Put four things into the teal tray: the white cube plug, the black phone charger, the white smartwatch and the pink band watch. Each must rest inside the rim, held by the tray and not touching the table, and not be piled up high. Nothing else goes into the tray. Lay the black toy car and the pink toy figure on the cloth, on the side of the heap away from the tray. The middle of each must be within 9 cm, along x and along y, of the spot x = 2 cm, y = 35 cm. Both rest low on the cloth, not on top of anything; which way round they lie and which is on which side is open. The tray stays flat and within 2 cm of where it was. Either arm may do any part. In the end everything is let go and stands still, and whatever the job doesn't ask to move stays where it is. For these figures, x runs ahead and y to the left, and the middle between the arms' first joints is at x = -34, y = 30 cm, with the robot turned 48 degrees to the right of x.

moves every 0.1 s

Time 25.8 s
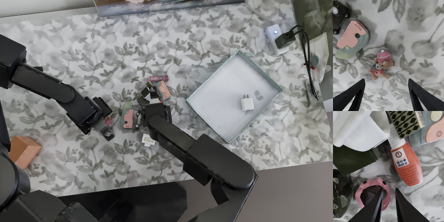C580 R490736282500600500599500513018e541656237 L438717281500600500426499433070e380634319

R500500500500500500489
R500500500500500500491
R500500500500500500494
R500500500500500500495
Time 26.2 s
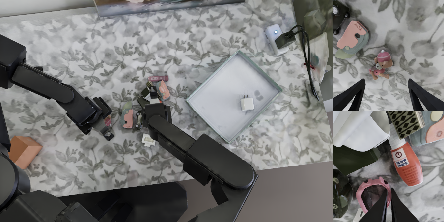C580 R490736282500600500599500513006e541656237 L438717281500600500426499433070e380634319

R500500499500500500495
R500500500500500500495
R500500500500500500504
R500489500
R500478500
R499464500
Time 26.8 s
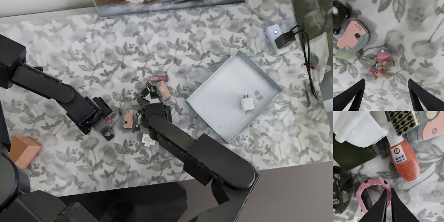C580 R491733282501600499599499512006e541654237 L438717281500600500426499433070e380634319

R498454502
R498462502
R498473500
R500486498
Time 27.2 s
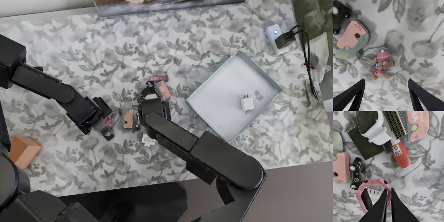C580 R489721283501600500599499513006e543647238 L438717281500600500426499433070e380634319

R500492498
R502493499
R502493499
R502493499
R503493500
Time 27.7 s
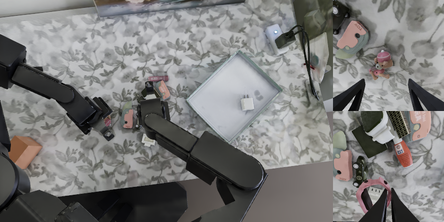C580 R489720283500600501599499514006e543646238 L438717281500600500426499433070e380634319

R504496500
R504499499
hold
hold
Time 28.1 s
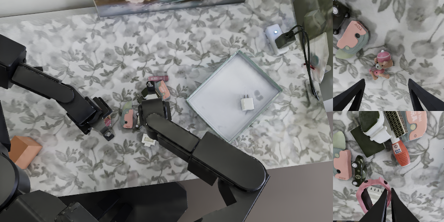C580 R490720282500600501599500513006e545646237 L438717281500600500426499433070e380634319

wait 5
R511500500 L505499503500494500500
R522500500500502500500 L511498506500488500500
R544500501500505499500 L522496510501481499500
R555499502501506500500 L530496515501475499500
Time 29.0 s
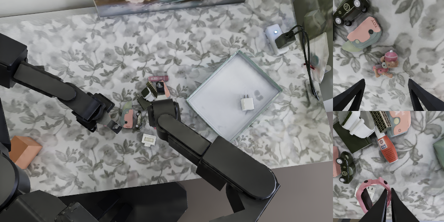C580 R499719281499600500599501512006e550644232 L443715284499600500445500417070e381635320

R565500503501508499500 L535498515500473499500
R570501505500509498500 L535499517500471500500
R570501505500509498500 L535501516499471500500
R570500505501509499500 L536502516500471499500
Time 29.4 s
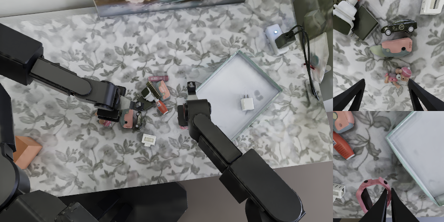C580 R523719281499600500600501505006e560641221 L456714292500600501487501401070e390638322

R571501504501509499500 L536502516500471500500
R572502504500509498500 L537503515499471500500
R572502505500509498500 L539504516499472499500
R573502505500510498500 L538506516499472500500e539509503
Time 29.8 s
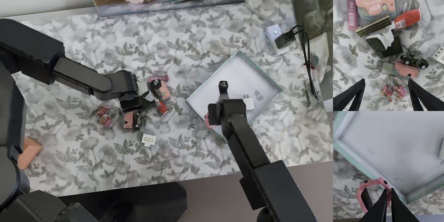C580 R548720282499600500600501498006e566639213 L470714299500600500531500405070e402643323

R560517503500509498500 L534506514499475500500e537505502
R546531502500508498500 L532503515501480500500
R522537499499505499500 L522502511500485500505
R509537496498503499500 L517502507500490499505
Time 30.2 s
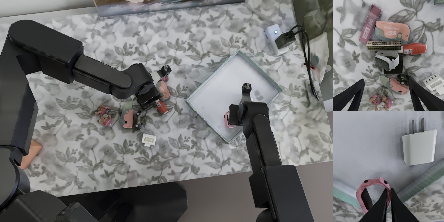C580 R564728281500600502599501489006e566642212 L480715305499600501555501417073e412645324

R497526501 L509502502499495500500
R496520504 L505503498e509494501
R497514502 L503503496e507493501
R498510500 L503500500
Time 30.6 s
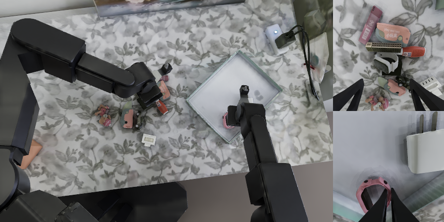C580 R564733282499600502599501489006e565645213 L481716305499600499558500419074e414644324

R498507501 L504500499
R498507501 L503501498
R498506501 L502501499
R498507501
